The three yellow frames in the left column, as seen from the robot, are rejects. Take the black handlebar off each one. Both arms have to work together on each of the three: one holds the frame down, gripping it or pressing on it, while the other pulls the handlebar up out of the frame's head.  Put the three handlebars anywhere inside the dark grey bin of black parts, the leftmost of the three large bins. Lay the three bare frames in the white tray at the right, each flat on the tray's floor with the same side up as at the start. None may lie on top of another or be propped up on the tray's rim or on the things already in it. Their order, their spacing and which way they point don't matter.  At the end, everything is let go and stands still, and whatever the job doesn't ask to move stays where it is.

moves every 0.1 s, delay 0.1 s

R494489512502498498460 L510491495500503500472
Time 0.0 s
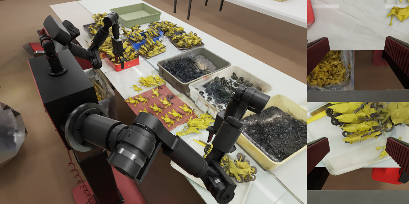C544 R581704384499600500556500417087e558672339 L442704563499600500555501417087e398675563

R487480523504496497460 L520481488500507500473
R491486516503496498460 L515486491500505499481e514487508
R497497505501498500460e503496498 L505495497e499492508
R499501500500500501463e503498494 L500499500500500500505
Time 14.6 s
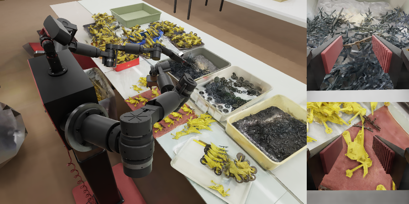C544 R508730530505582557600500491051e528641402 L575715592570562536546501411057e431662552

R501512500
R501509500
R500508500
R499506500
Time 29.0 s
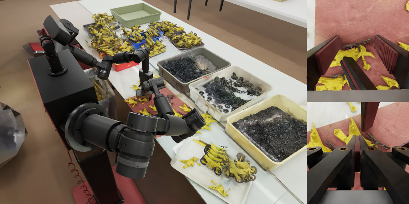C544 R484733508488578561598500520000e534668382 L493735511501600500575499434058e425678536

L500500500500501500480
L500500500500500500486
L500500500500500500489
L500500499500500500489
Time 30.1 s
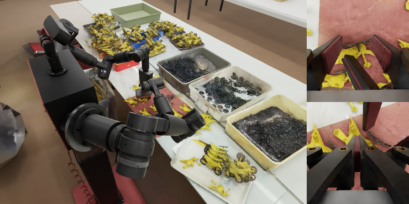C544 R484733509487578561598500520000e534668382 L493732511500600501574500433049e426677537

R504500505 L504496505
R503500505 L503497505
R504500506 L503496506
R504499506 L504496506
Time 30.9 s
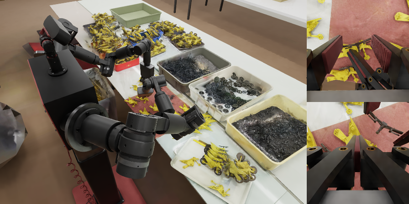C544 R486731511488579560598500520000e534666384 L495722515501600501574500433049e430673538

hold
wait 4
L508491508503503495490
L516482517507505491490
L523474523508505490490
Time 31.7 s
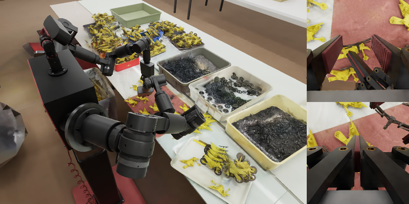C544 R486731511488579560598500520000e534665384 L498719518506600505572499431049e431671540

L527470526508505489490
L528469527508505489490
L527469527509506489490
L528468528509506489490
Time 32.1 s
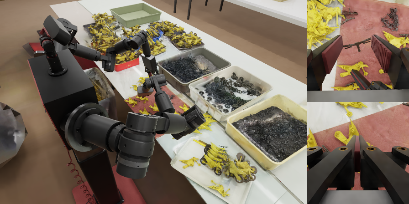C544 R486731511488579560598500520000e534665384 L509706529523596515565497424049e432666545

L528468528508505489490
L516481516504502493490
L504495505
hold
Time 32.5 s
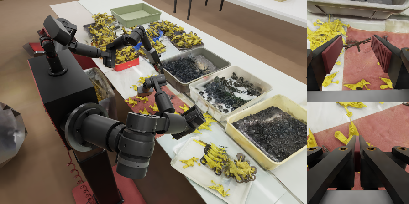C544 R486731511488579560598500520000e534665384 L517697537534592521562495421049e432662550

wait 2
L503500501e501499499
L514503504500501498490e501499499
L527505509499501496490e501500499
L538508515499501495490e501500499
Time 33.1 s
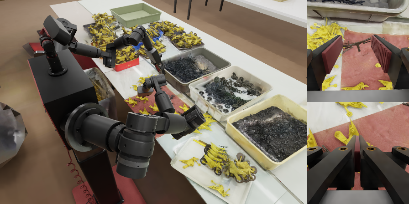C544 R486731511488579560598500520000e534665384 L523698538537591520560494420049e432662550

L547510522500501493490e502500499
L553512530501501492490e501500499
L555513538502501491490e501500498
L553514546504502491490e501501498
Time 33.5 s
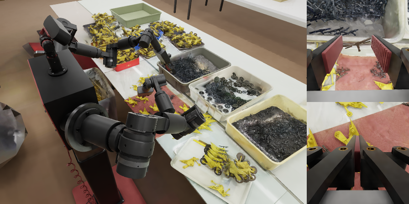C544 R486731511488579560598500520000e534665384 L544703550548585521556488418049e432663549

L549516551506503492490e501501498
L543516554508502492490e501500499
L535516553509503493490e500501499
L527517551509503495490e500501499
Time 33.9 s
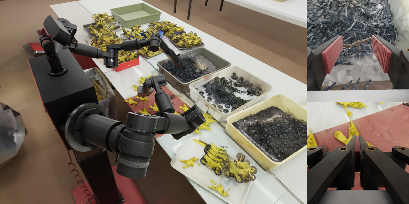C544 R486731511488579560598500520000e534665384 L563709572559576527550492414049e433663549

L521515545508503495490e501501499
L514513537508503497490e500501499
L509510527506502498490e501500499
L505506515503501499490e501500499
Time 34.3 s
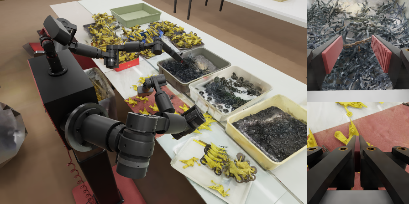C544 R486731511488579560598500520000e534665384 L570715589564570533546500411049e433663548

L501503506e501500500
hold
hold
hold
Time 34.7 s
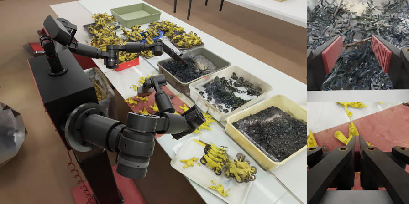C544 R486731511488579560598500520000e534664385 L570716591563570534546500411049e433663548

hold
R499499501498493498540
R498498503495487497540
R499496504494486498540
R501497504493486498522
R497496504493486498508
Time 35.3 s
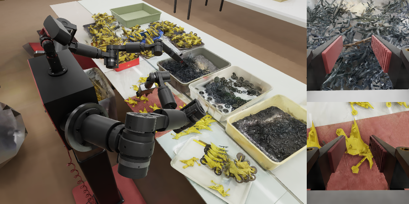C544 R486730512480584550591497542046e533658391 L570716591563570534546500411049e433663548

R499498504493487498500
R499497504494487498500
R499496504494487498500
R498497503496493499500
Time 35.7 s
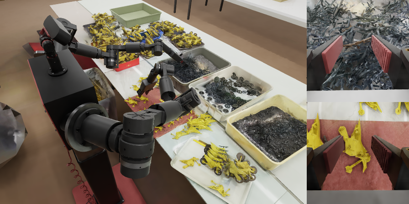C544 R486729513474589537579498561047e528650399 L570716590563570534546500411049e433663548

hold
hold
hold
hold
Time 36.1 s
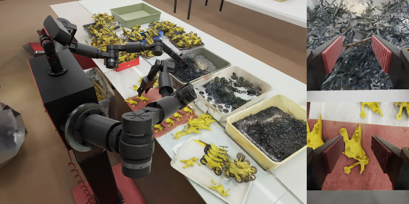C544 R485728514474590536579499561047e524647402 L570716590563570534546500411049e433663548

hold
R498506499 L501500499500500500514
R497512498 L500500500500500500511
R496514497 L500500500500500500508
R496513498
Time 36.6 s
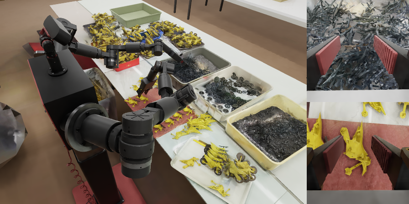C544 R484731513473589536579499561047e524648402 L570716590564570533546500411058e433663548

R498511499
R499509500
R500505500
R500503500
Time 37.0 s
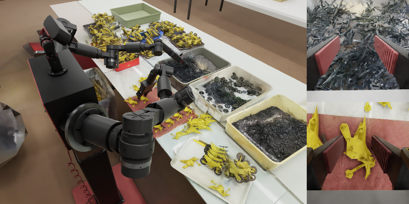C544 R484735513473590536579499561047e523649402 L570716590564570533546500411058e433663548

R500501500
hold
R500500500500500500476
R500500500500500500476
